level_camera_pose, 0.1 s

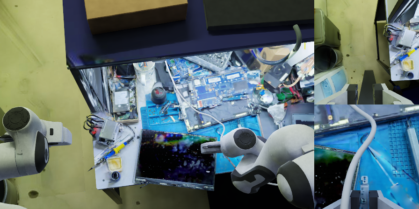R 261 1485 340, -6 99 11, 100 6 7, 10. L -371 1245 300, -3 100 0, 100 3 7, 19. Camera 1548, 0 94 33, 100 0 0
R565871335494599511600506507010 L407811325497600500600503507019

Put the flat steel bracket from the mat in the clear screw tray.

R570853346486594531599510512007 L407811325497600500600503507020
